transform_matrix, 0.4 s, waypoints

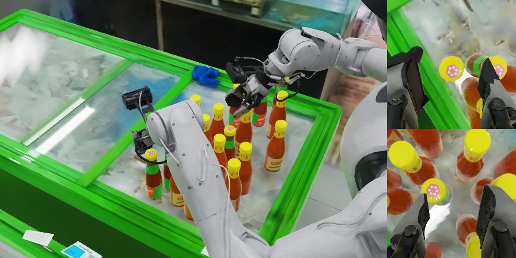R 440 -69 286, 50 50 -71, 70 -71 0, 48. L 580 154 289, 57 -34 -75, -52 -86 0, 50. Camera 124 732 998, 36 -64 -68, -87 -49 0
right matrix: 0.503 0.703 0.503 0.440 0.495 -0.711 0.499 -0.069 0.708 -0.002 -0.706 0.286; gripper: 0.048
left matrix: 0.639 -0.515 0.571 0.580 -0.383 -0.857 -0.345 0.154 0.667 0.002 -0.745 0.289; gripper: 0.050

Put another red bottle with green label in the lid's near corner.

right matrix: 0.484 0.723 0.494 0.431 0.506 -0.691 0.516 -0.038 0.714 0.000 -0.700 0.286; gripper: 0.049
left matrix: 0.640 -0.514 0.571 0.580 -0.386 -0.858 -0.339 0.156 0.664 -0.003 -0.747 0.288; gripper: 0.049
